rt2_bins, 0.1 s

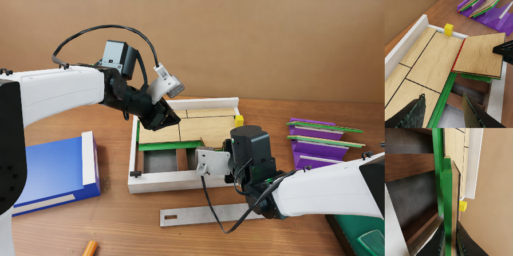R 423 -86 100, 87 13 -48, 47 6 88, 12. L 470 63 162, 38 -66 -64, -86 -51 0, 41. Camera -19 8 590, 72 0 -69, 3 -100 3

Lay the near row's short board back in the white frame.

0 128 128 126 127 129 128 255 128 128 128 128 128 128 145
